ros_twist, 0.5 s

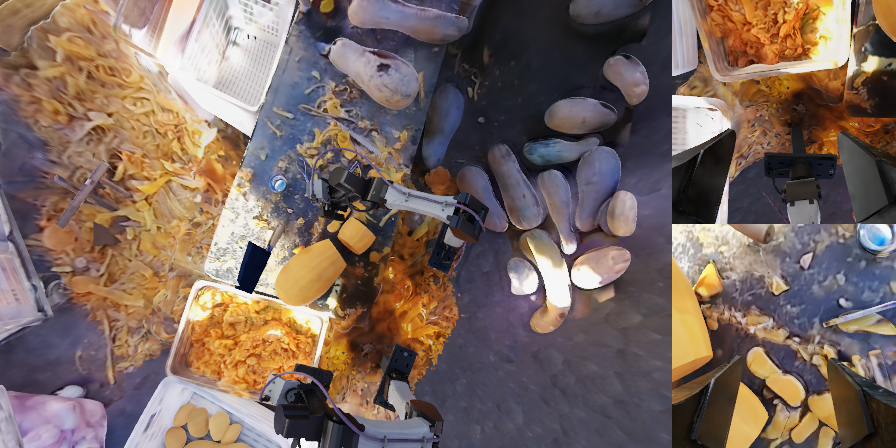R 440 -179 133, 63 40 -67, 45 -89 -11, 72. L 276 304 298, 45 1 -89, 2 -100 0, 87. Camera 328 -4 1307, 5 -12 -99, -92 -39 0

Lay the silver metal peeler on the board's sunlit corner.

right_twist: {linear: {x: -0.091, y: -0.180, z: -0.017}, angular: {x: -0.11, y: 0.17, z: -1.14}}
right_gripper: {position: 0.085}
left_twist: {linear: {x: 0.000, y: 0.000, z: 0.000}, angular: {x: 0.00, y: 0.00, z: 0.00}}
left_gripper: {position: 0.087}
